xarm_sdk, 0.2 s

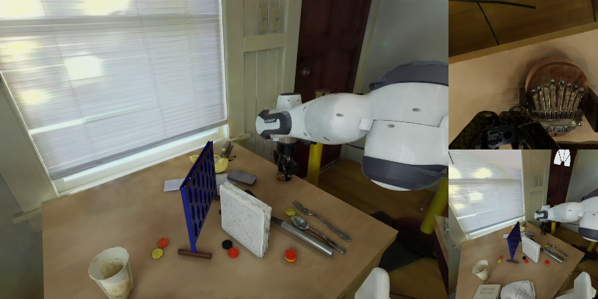R 594 -311 13, -1 0 -100, -74 67 1, 51. Camera 425 524 587, 41 -78 -47, -90 -44 -6
arm.set_servo_cartesian([593.6, -310.9, 12.6, 179.6, 0.0, -131.9])
arm.set_gripper_position(497)

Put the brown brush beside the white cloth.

arm.set_servo_cartesian([592.1, -295.2, 66.3, 179.4, 0.3, -132.2])
arm.set_gripper_position(108)
